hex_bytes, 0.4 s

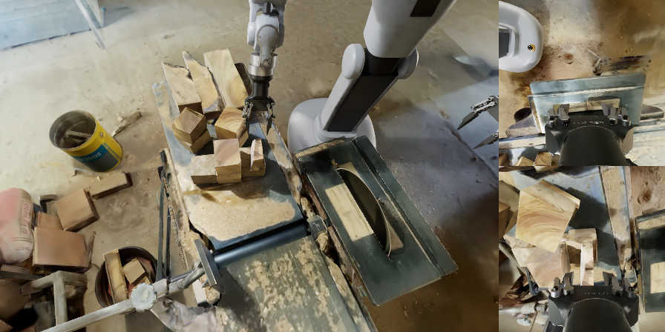R 27 739 496, -4 86 -51, 100 6 2, 58. L 600 625 405, -23 96 -14, 28 -7 -96, 66. Camera 918, 0 89 45, 100 0 0

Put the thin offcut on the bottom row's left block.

76D7EA6628057F97FC6E880080080080080080059E
